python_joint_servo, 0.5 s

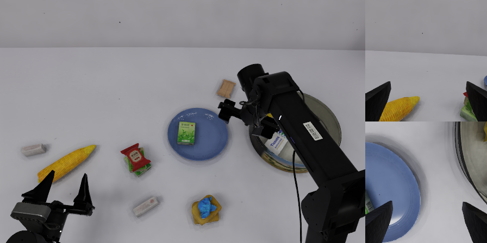R joints 17 118 111 -72 -2 39, 417 -164 100, 18 9 -98, -35 -92 -15, 76. L joints -1 1 1 0 6 -5, 239 284 142, 99 -11 1, -11 -99 9, 88. Camera 16 -1 788, 52 1 -86, 2 -100 0
right.servo_j([0.298, 2.056, 1.940, -1.256, -0.029, 0.687])
right.gripper.move(0.076)
left.servo_j([-0.010, 0.021, 0.017, 0.004, 0.101, -0.086])
left.gripper.move(0.088)

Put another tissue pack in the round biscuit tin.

right.servo_j([0.462, 2.208, 2.169, -1.321, -0.013, 0.686])
